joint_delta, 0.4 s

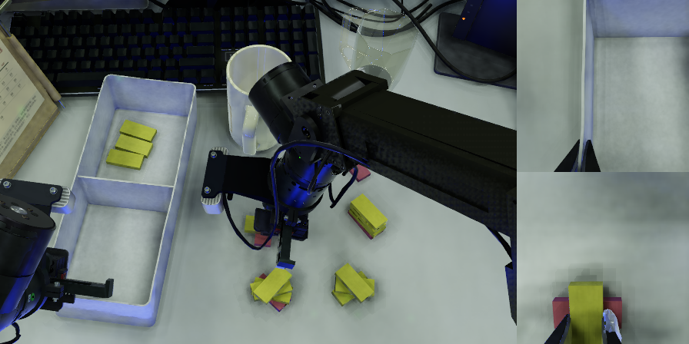R joints 33 117 84 -47 -11 -49, 334 -51 22, 1 24 -97, 99 -12 -2, 19. L joints -32 66 33 -21 -16 -19, 260 189 60, 56 -8 -83, -14 -99 0, 2. Camera -5 -5 711, 51 -4 -86, -1 -100 4

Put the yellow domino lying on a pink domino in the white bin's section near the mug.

R505443504515491519489 L500500500500500500498
